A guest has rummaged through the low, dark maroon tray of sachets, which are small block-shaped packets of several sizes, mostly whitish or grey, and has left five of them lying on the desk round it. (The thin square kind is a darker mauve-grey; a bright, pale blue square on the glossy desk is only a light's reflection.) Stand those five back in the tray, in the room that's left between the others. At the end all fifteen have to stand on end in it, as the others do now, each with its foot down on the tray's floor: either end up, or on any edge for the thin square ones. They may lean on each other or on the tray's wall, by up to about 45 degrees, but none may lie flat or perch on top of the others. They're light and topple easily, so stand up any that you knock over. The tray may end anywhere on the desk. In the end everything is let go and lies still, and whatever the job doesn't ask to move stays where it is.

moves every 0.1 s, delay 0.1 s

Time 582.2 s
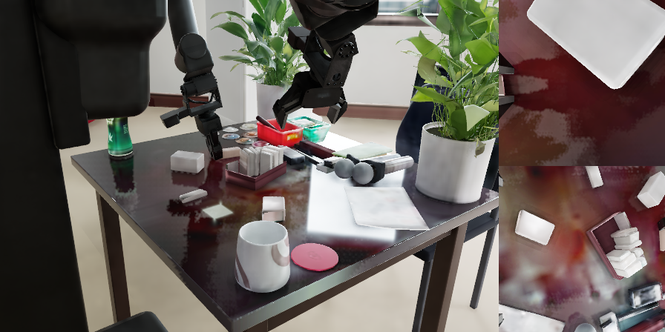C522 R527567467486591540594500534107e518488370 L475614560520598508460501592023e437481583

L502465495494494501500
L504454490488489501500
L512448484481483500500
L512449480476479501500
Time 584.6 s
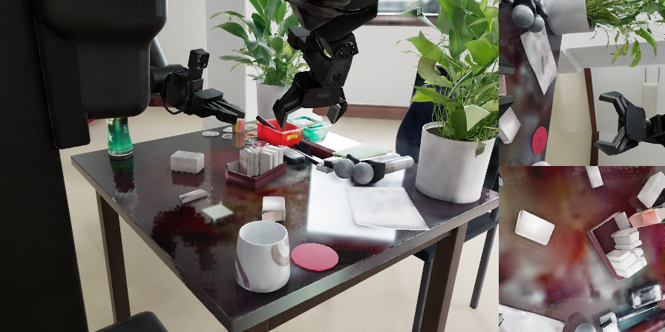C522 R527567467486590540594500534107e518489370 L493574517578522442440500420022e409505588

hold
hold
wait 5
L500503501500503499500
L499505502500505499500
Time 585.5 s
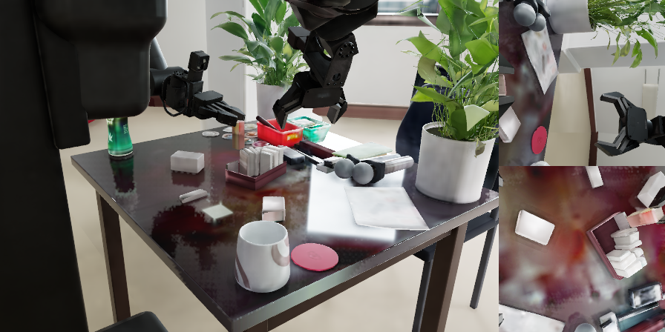C522 R527567467486590540594500534107e518489370 L493574516577520440438500421022e409506588

L500509504
L500510502
L500513500
L499514500
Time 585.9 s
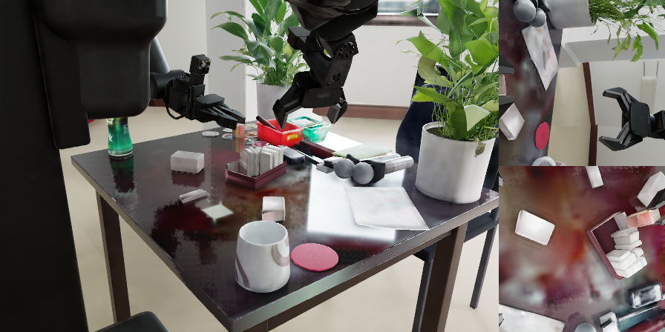C522 R527567467486590540594500534107e518489370 L494578517576520438436501423023e411509586

L499519501
L499522501
L499525502
L499525503
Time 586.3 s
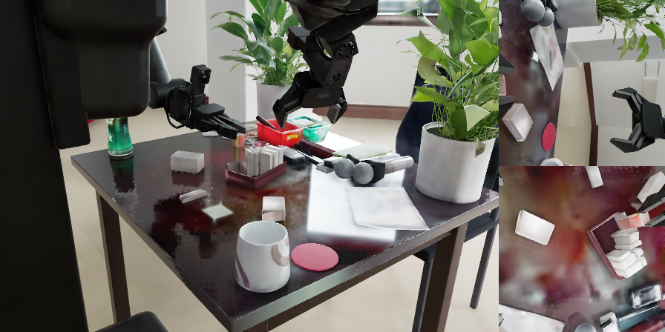C522 R527567467486590540594500534107e518489370 L494585517576520438436501423023e413514584

L500522504
L499517504
L499511503
L499508501
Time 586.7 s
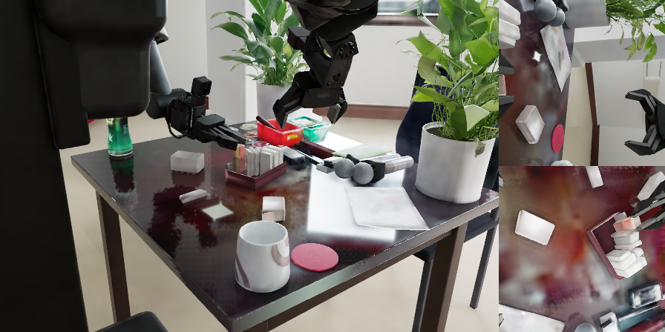C522 R527567467486590540594500534107e518489370 L494592519576521438436501423023e415519581

L500504500
L500502500
hold
hold
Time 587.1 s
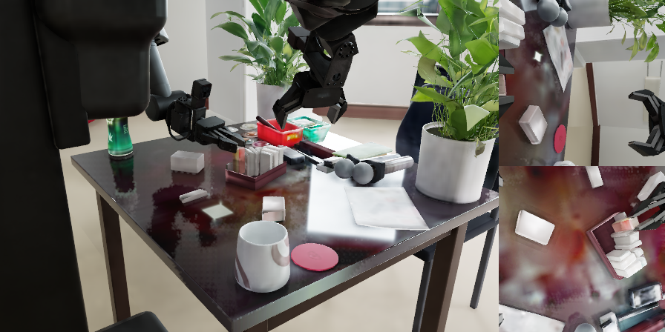C522 R527567467486590540594500534107e518489370 L494593519576521438437501423023e415520581

hold
L500501500500500500514
L500501500500500500509
L500500500500500500505
hold
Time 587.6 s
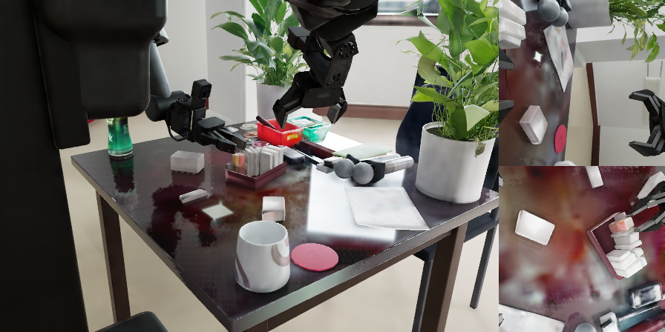C522 R527567467486590540594500534107e518490370 L494593519576521438437501423032e415520581

hold
hold
R493497506500497500500 L500491500
R487494511500494501500 L500482500
R474488523501489501500 L497469506501500503500
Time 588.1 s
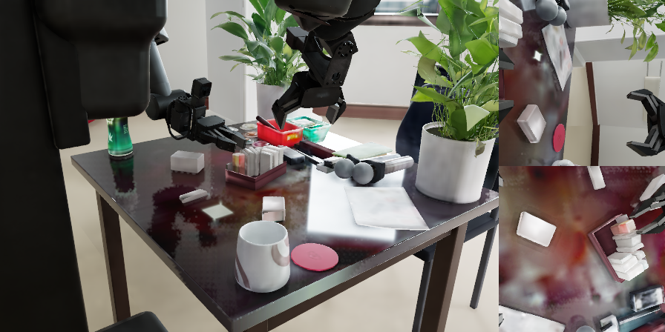C522 R524566469483591539593501538107e519495372 L494589518576520438436500423032e413515583

R468484529501485501500 L493460510501501506500
R457482537502479502494 L484459524504502513508
R456483538502476502494 L475464534507502521508
R452486537502473503484 L471467542510502523531
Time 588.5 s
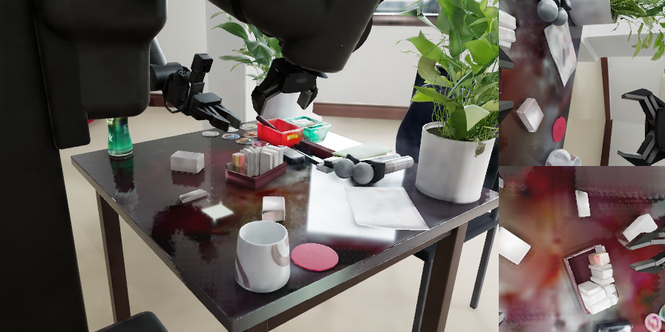C522 R506560482469590531576504565100e525510386 L484576528565544437435489425042e398495589

R452490535501471503488 L471468543511503521527
R454496530501469503480 L471474546512503519540e438471488
R456501527501467503486 L471477547514503518532e444489484
R462509521500468504480 L471482548516502516536
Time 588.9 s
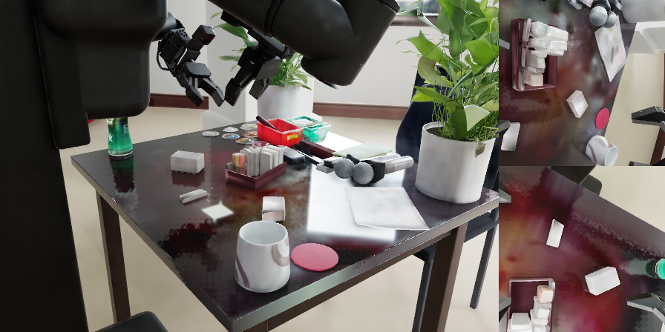C522 R489558493455587517545506589080e531515403 L471569544545569443435482426084e379483588

R465513518500468505486 L472484548518502513522
R470520512500469505484 L474490544519500509512
R472524509500469505490 L477494540519498505500
R476531505499469505494 L483498528514497501500
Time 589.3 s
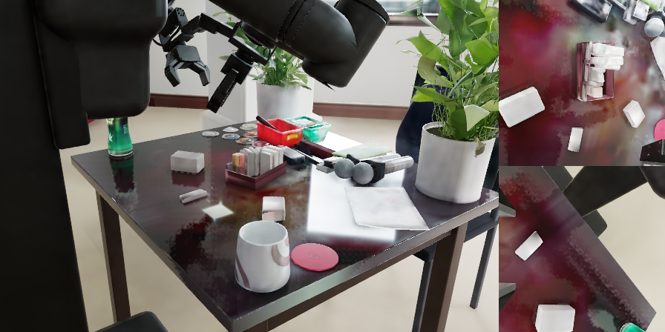C522 R474566498445583491493506600060e531521422 L458566564532589467436494423106e363491580

R478535503500469505500 L487500519511497499500
R482542497500470506500 L492502508505498499500
R485547494500470506500 L497501500
R490550490499473505500e487509536
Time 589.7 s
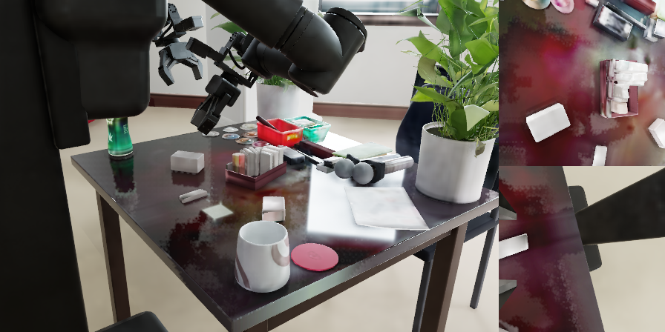C522 R468580498447579471455502589059e528525435 L456566568533590473438500421106e357498575

R492549489499476505500e487506535
R500538492499485502500
R501528495499492501500
R501514497500497501500
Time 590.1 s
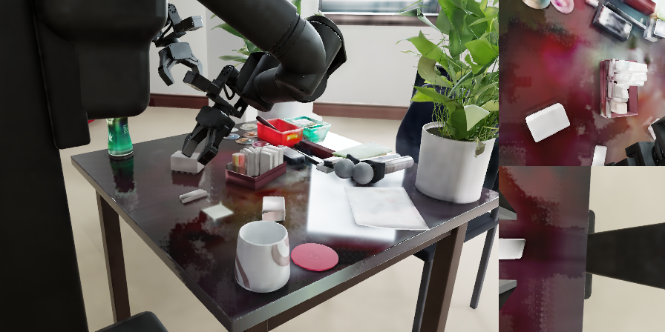C522 R466596495452577458434500575059e523528445 L456566568533590473438500421106e357498575

R500506498
Re503496502
Re503496502
R502500500
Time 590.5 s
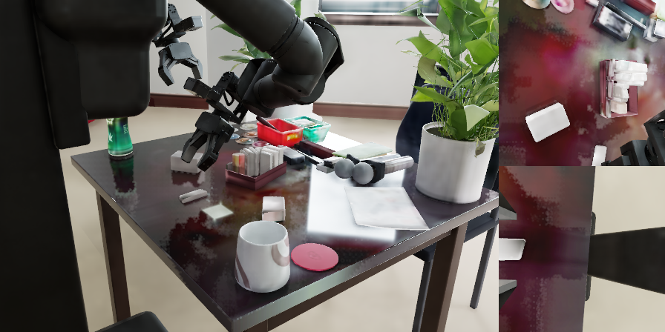C522 R465597494451576458434499575059e522529446 L456566568533590473438500421106e357498575

hold
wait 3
R500511500500500500493
R500522501500501499493
R498531499500501499492
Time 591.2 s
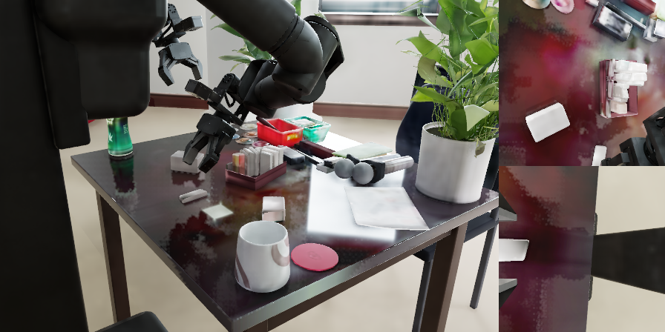C522 R466602495452577459435500576053e521530447 L456566568533590473438500421106e357498575

R497533499500500500495
R498529498
R499523499
R499515499
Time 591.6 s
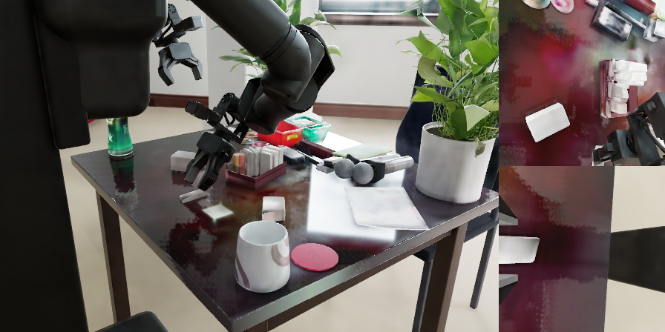C522 R466612495452577459435500576049e517532450 L456566568533590473438500421106e357498575

R498510499
R498505499500500500474
R499502499500500500475
R499500499500500501483
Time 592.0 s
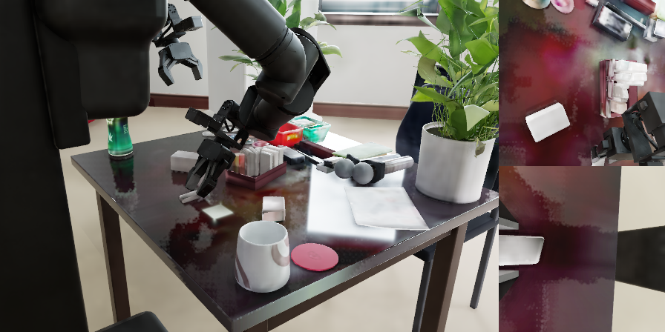C522 R466614495452577459435500576031e515533451 L456566568533590473438500421106e357498575

R499500499500500501493
R499500499500500500494
R499500500500500500494
R499500499500499500504
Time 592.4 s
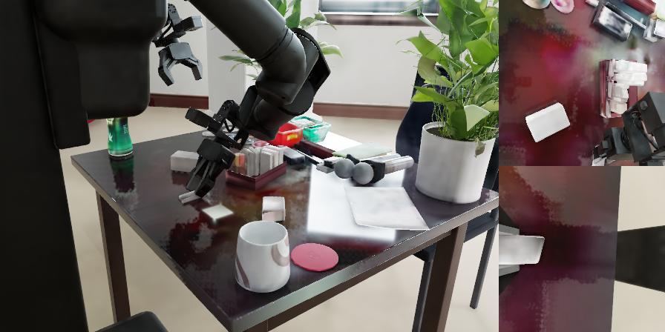C522 R465614495452577459435500576030e515534451 L456566568533590473438500421106e357498575

hold
hold
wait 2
R500491500
R500482501
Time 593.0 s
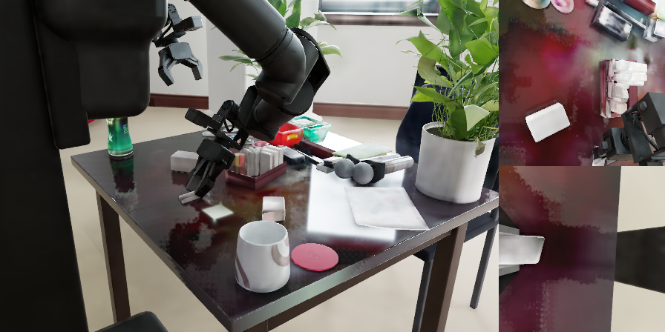C522 R465612494452577458434500575030e518532449 L456566568533590473438500421106e357498575

R507467505506500495500
R511456508512499489500
R516453512519497483500
R518457514524496480500
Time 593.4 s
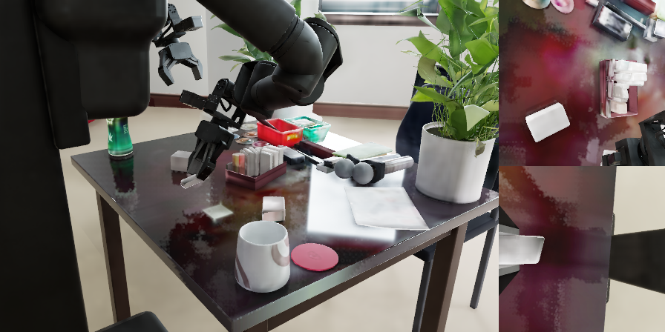C522 R468599497465589469433499574030e524527443 L456566568533590473438500421106e357498575

R518464514525496479500
R517470513525496479500
R517476512524496478500
R517479511523496478500
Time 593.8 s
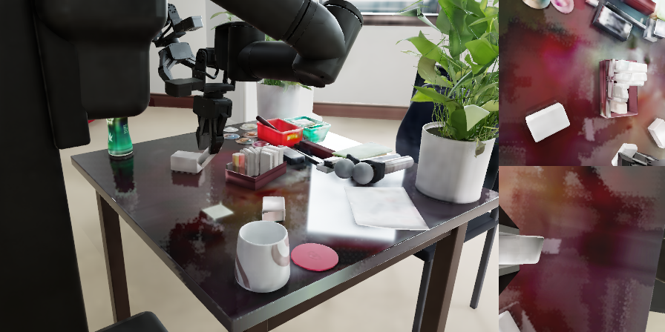C522 R477587503498600503428496569030e531521436 L456566568533590473438500421106e357498575

R516482511523496479500
R516485511523496479500
R515490509523496479500
R514493508523496479500
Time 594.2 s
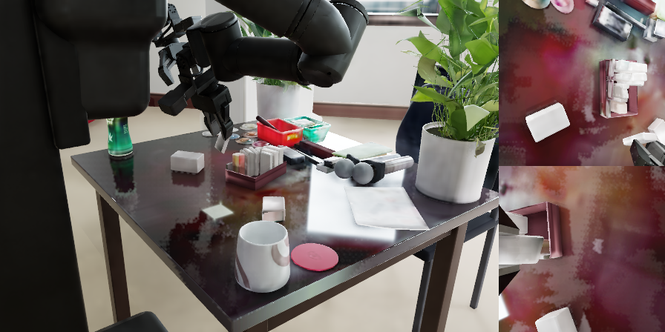C522 R484580510528588539423496563030e531522431 L456566568533590473438500421106e357498575

R513499506520496481500
R512503505518497483500
R509511502511498488500
R505518499505499493500
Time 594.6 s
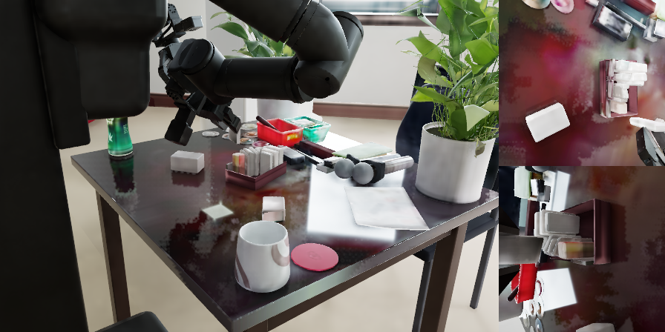C522 R489580513545565561419500559030e529525426 L456566568533590473438500421106e357498575

R503512500503500497500
R500506499
hold
hold
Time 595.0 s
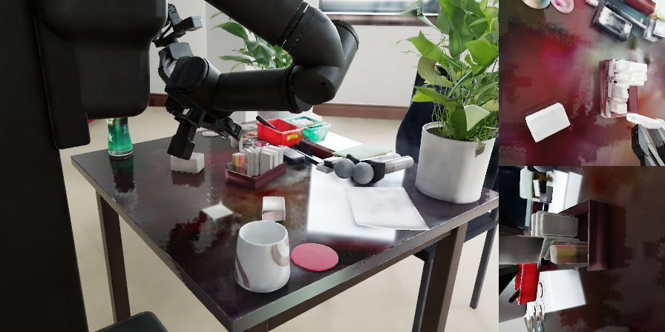C522 R490583513546563563419501559030e528527425 L456566568533590473438500421106e357498575

hold
R498502499499500500500
R495504497497500500500
R496508497
R498511499
R500513500
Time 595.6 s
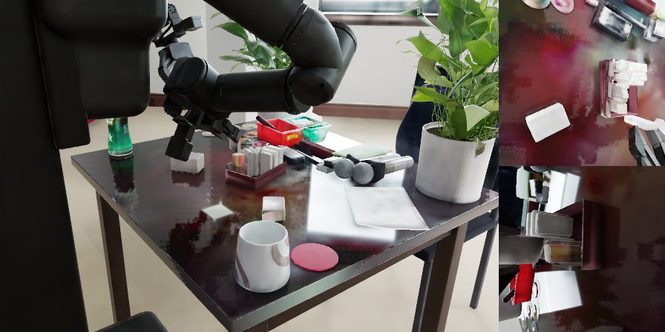C522 R489586513546564561419502559030e527528426 L456566568533590473438500421106e357498575

R499512500
R500515501
R500519502
R501522501
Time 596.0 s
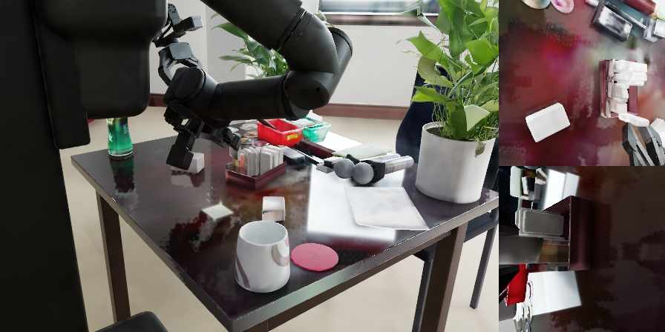C522 R489593513546564561419502559030e524531425 L456566568533590473438500421106e357498575

R500522500e491510495
R499522499e491510495
R499522499
R499517500
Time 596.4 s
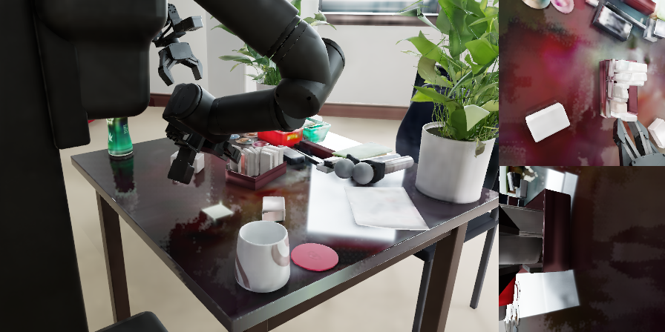C522 R489600513546564561419502559030e522533425 L456566568533590473438500421106e357498575

R499515500
R499510500
R499506500
R499502500
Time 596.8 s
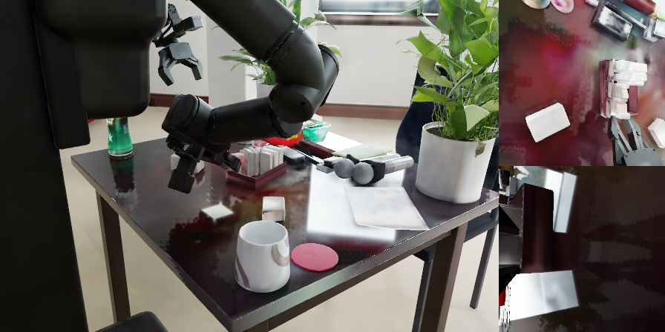C522 R489605513546564561419502559030e520535425 L456566568533590473438500421106e357498575

hold
hold
hold
R500500500500500501514
R500500500500500501510
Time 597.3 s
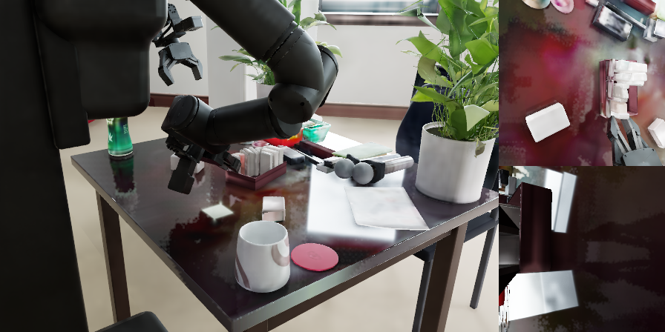C522 R488605513546564561419502559032e520535425 L456566568533590473438500421106e357498575

R501500500500500500506
hold
hold
hold
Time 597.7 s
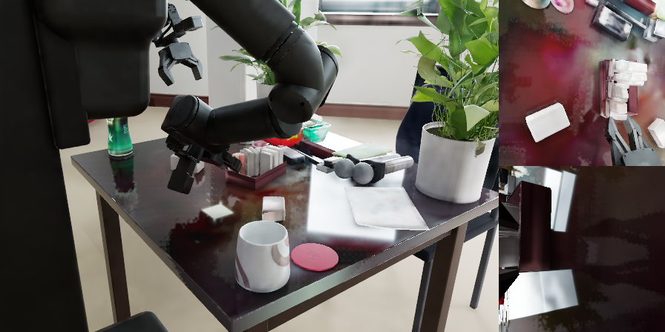C522 R488604513546565561419502559039e521535425 L456566568533590473438500421106e357498575

R501491500
R500481500
R495471504500500507500
R490467508499501513500
R483473515498502522500
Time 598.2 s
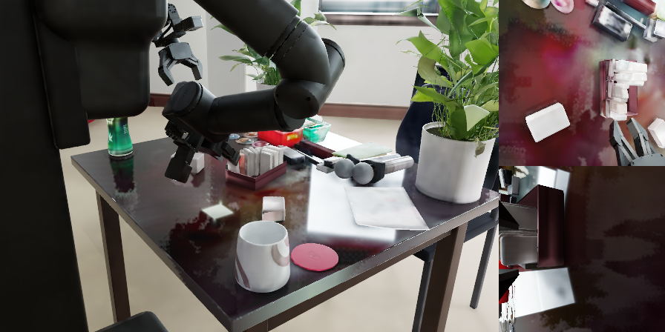C522 R485595514536572559420492560039e523532425 L456566568533590473438500421106e357498575

R477484519496503529500
R478490521495505531505
R479491521493505531505
R479493521491506530510
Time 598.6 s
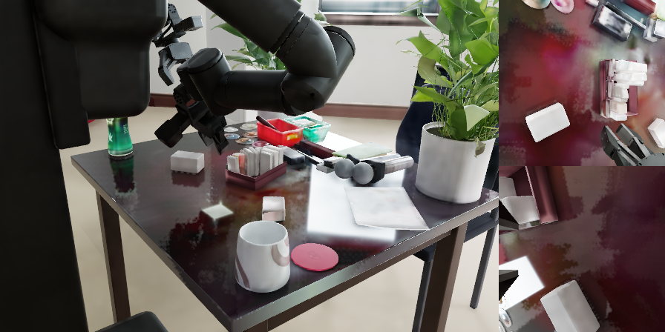C522 R475593520507586550432467566043e525530427 L456566568533590473438500421106e357498575

R481494522490506529508e496504513
R482496521489507528512e493507515
R483497520487508528509
R483498519485509527513
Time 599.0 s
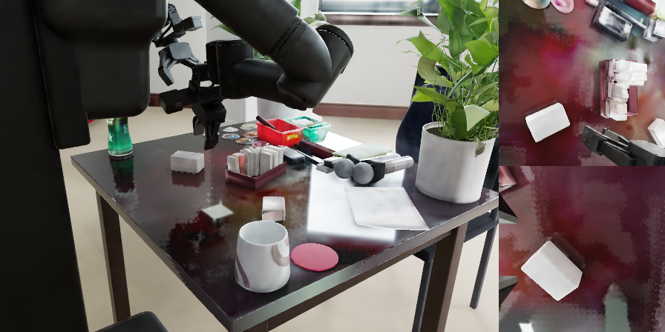C522 R467591526473590534456456579056e523531433 L456566568533590473438500421106e357498575

R486499519483510526509
R488501517481512524510
R491503516481514522506
R494504514480518519500
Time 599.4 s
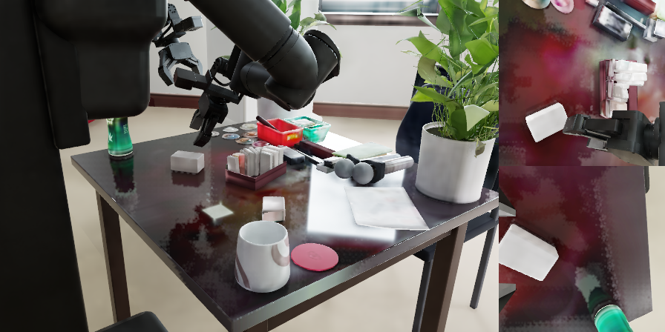C522 R462592533444581517489472595069e518535442 L456566568533590473438500421106e357498575

R497505512479520517500
R500506508483521512500
R505508506485522507500
R504509502490517503500
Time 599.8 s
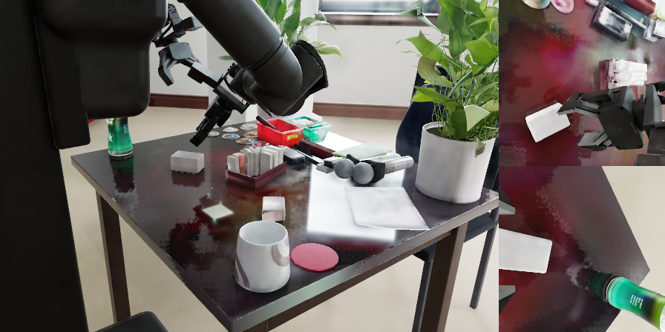C522 R464595536438577517521496598069e513538444 L456566568533590473438500421106e357498575

R502509502495511501500
R500506500498505500500
hold
hold
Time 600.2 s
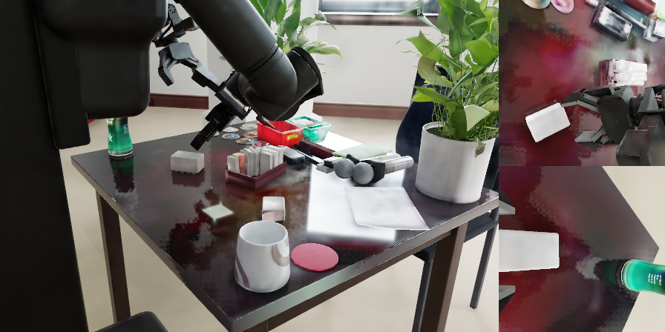C522 R464597536439577518528499596069e512539443 L456566567533590473438500421106e357498575

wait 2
R500510500499500496500
R500521501497500492500
R498530500497500492500
R499533501498500494500
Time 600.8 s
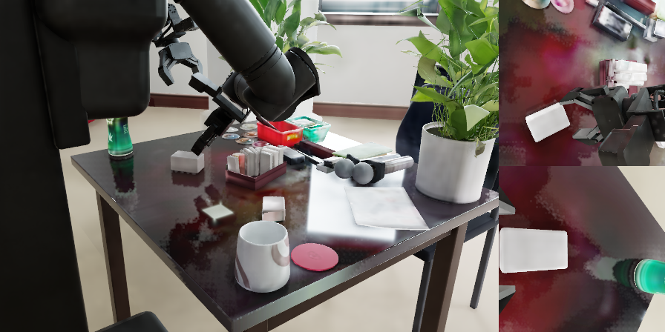C522 R465604537446582517529499596069e510540445 L456566568533590473438500421106e357498575

R499530499499499497500
R498524499
R499516499
R499510499
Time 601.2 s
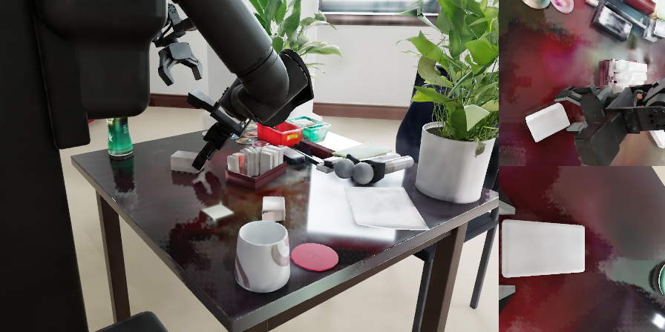C522 R465614537448584516528499596069e508541447 L456566568533590473438500421106e357498575

R498504500499500500475
R498502500499500500475
R498500499500500500482
R499501499500500500493
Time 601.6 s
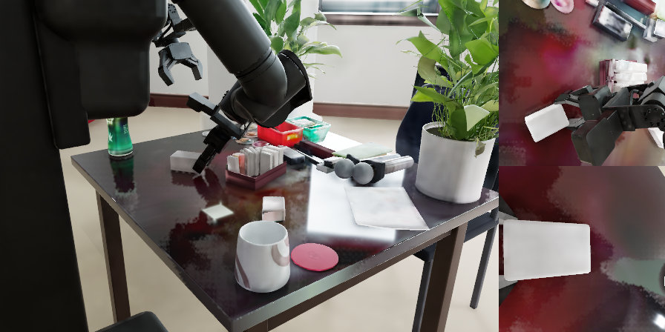C522 R465615537448584516529499596050e507541447 L456566568533590473438500421106e357498575

R499501499500500500494
R500501499500500500494
R499501499500500500504
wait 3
R500492499
R501483499
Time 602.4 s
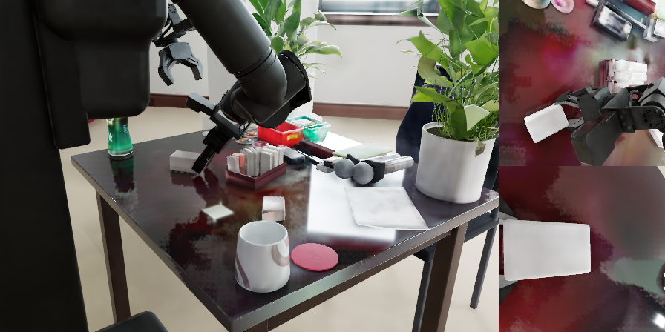C522 R464614536448584516529500596050e508541447 L456566567533590473438500421106e357498575

R505468499502496495500
R511457500504494490500
R517451497507489483500
R522452493509486478500
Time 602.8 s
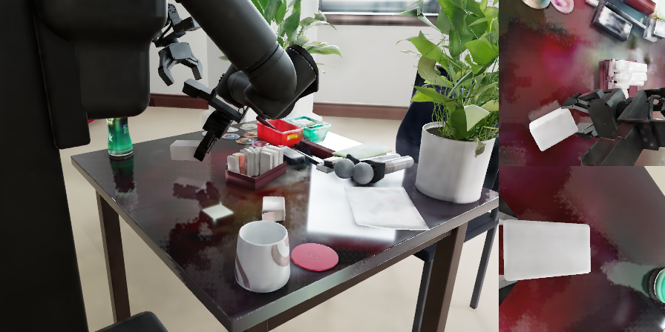C522 R468600534459590515520493598050e514536445 L456566567533590473438500421106e357498575

R524457492510485476500
R524462491509484475500
R525468490508484474500
R525471491509484475500
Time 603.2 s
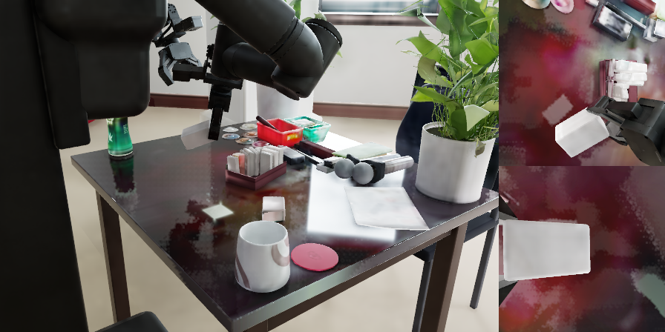C522 R478585530489597522493478597050e525526444 L456566567533590473438500421106e357498575

R525475490509484475500
R525477489508485474500
R524480489508485475500
R524482490508484475500
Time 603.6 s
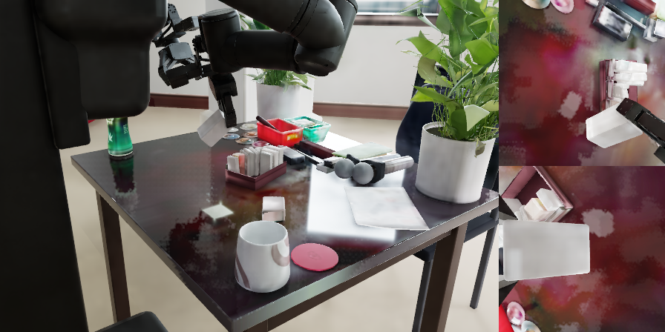C522 R488576527518592535463473589050e532516443 L456566567533590473438500421106e357498575

R525484489508485474500
R524485488508485475500
R524489488507485475500
R525491488507485475500
